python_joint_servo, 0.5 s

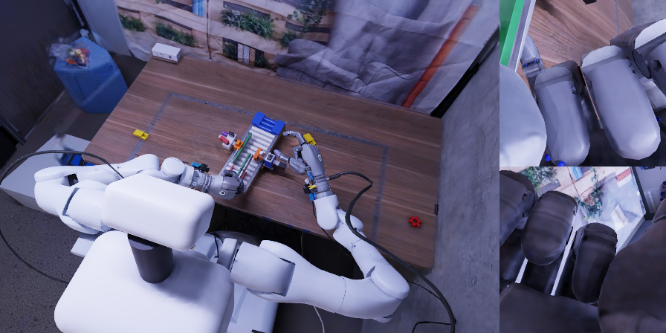R joints -40 -77 -55 -106 8 44 -38, 474 -121 287, 22 95 -21, -93 14 -33, 55, tips -57 -131 242, -52 -197 242, -19 -136 143, 4 -133 146, 21 -137 140. L joints 45 64 46 -138 127 -28 10, 394 16 99, 92 -12 -36, -12 -99 3, 13, tips -77 154 213, -77 177 215, -35 142 113, -14 142 110, 7 145 107. Camera -170 -242 1221, 48 18 -86, 34 -94 0
right.servo_j([-0.707, -1.339, -0.952, -1.842, 0.141, 0.765, -0.671])
right.gripper.move(0.055)
right.move_thumb(-0.057, -0.131, 0.242)
right.move_index(-0.052, -0.197, 0.242)
right.move_middle(-0.019, -0.136, 0.143)
right.move_ring(0.004, -0.133, 0.146)
right.move_little(0.021, -0.137, 0.140)
left.servo_j([0.778, 1.123, 0.801, -2.408, 2.222, -0.489, 0.178])
left.gripper.move(0.013)
left.move_thumb(-0.077, 0.154, 0.213)
left.move_index(-0.077, 0.177, 0.215)
left.move_middle(-0.035, 0.142, 0.113)
left.move_ring(-0.014, 0.142, 0.110)
left.move_little(0.007, 0.145, 0.107)

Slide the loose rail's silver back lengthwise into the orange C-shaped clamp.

right.servo_j([-0.783, -1.416, -1.003, -2.089, 0.463, 0.668, -0.660])
right.gripper.move(0.065)
right.move_thumb(-0.058, -0.127, 0.242)
right.move_index(-0.054, -0.203, 0.242)
right.move_middle(-0.019, -0.135, 0.144)
left.servo_j([0.785, 1.074, 0.852, -2.326, 2.293, -0.455, 0.213])
left.gripper.move(0.000)
left.move_middle(-0.035, 0.142, 0.114)
